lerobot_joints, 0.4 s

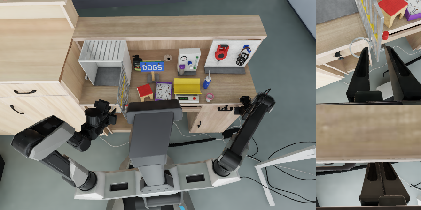R joints -42 160 -60 -56 28 -24, 365 -588 -68, 69 -7 -72, -11 -99 -1, 0. L joints -34 93 -8 -61 14 3, 287 181 232, 82 -30 -49, -38 -92 -7, 21. Camera -109 -16 997, 46 -3 -89, -10 -100 -2
{"right_j1.pos": -41.6, "right_j2.pos": 160.1, "right_j3.pos": -60.2, "right_j4.pos": -55.7, "right_j5.pos": 28.5, "right_j6.pos": -24.1, "right_grip.pos": 0, "left_j1.pos": -34.0, "left_j2.pos": 93.2, "left_j3.pos": -8.4, "left_j4.pos": -61.3, "left_j5.pos": 14.1, "left_j6.pos": 2.5, "left_grip.pos": 20}

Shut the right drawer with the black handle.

{"right_j1.pos": -41.4, "right_j2.pos": 160.1, "right_j3.pos": -60.4, "right_j4.pos": -56.2, "right_j5.pos": 28.6, "right_j6.pos": -24.0, "right_grip.pos": 0, "left_j1.pos": -34.0, "left_j2.pos": 93.2, "left_j3.pos": -8.4, "left_j4.pos": -61.3, "left_j5.pos": 14.1, "left_j6.pos": 2.5, "left_grip.pos": 21}
